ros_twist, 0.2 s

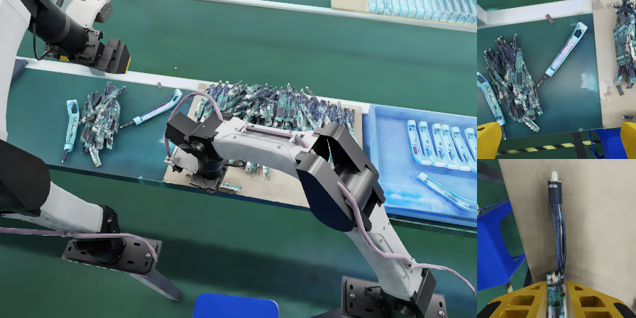R 209 129 23, 10 11 -99, 98 -16 8, 12. L 304 361 292, 44 -2 -90, -10 -99 -3, 87. Camera -122 -5 718, 50 10 -86, 18 -98 0

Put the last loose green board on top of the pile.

right_twist: {linear: {x: 0.018, y: 0.033, z: 0.182}, angular: {x: 0.22, y: -0.11, z: -0.20}}
right_gripper: {position: 0.000}
left_twist: {linear: {x: 0.022, y: -0.006, z: -0.036}, angular: {x: -0.01, y: 0.09, z: -0.12}}
left_gripper: {position: 0.086}
